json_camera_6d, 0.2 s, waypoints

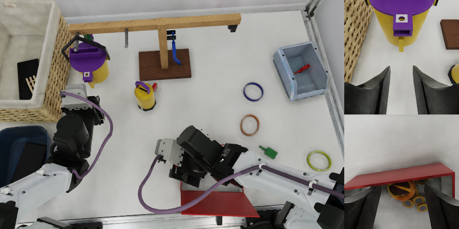R 51 153 777, -47 18 86, 20 -93 31, 64. L -241 -45 757, -7 -84 55, 100 -8 0, 32. Camera 811, -1 -33 -94
{"right": {"position": [0.051, 0.153, 0.777], "rotation": [-0.858, -0.315, -0.405, 0.197, -0.931, 0.308], "gripper": 0.064}, "left": {"position": [-0.241, -0.045, 0.757], "rotation": [-0.040, -0.544, -0.838, 0.997, -0.081, 0.005], "gripper": 0.032}}

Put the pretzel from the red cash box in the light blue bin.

{"right": {"position": [0.051, 0.153, 0.777], "rotation": [-0.855, -0.320, -0.408, 0.197, -0.929, 0.314], "gripper": 0.065}, "left": {"position": [-0.241, -0.045, 0.757], "rotation": [-0.042, -0.543, -0.838, 0.997, -0.082, 0.003], "gripper": 0.032}}
